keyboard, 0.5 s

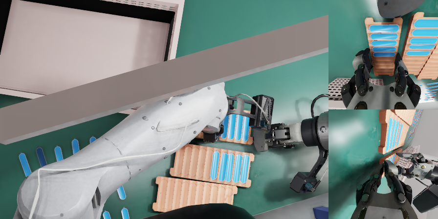R 200 1165 119, -81 58 -6, -58 -81 -4, 0. L 115 1162 157, 22 98 -3, -14 0 -99, 63. Camera 1186, 0 99 16, 100 0 0

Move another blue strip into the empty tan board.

L> x13
